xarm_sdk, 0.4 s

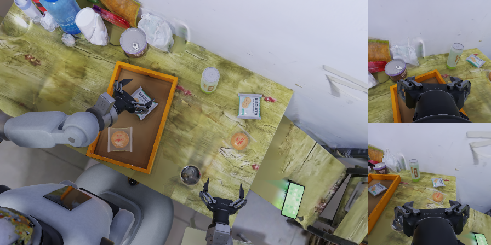R 305 -346 193, 79 21 -57, 27 -96 2, 102. L 458 31 192, 72 -21 -66, -26 -96 2, 102. Camera 258 -224 1383, 13 7 -99, 44 -90 0
right.set_servo_cartesian([304.8, -345.8, 193.0, 177.8, -55.0, 17.7])
right.set_gripper_position(850)
left.set_servo_cartesian([458.1, 31.5, 191.6, 178.5, -48.5, -14.1])
left.set_gripper_position(850)

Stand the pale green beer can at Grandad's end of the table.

left.set_servo_cartesian([519.1, -73.7, 184.9, 179.4, -46.3, -14.5])
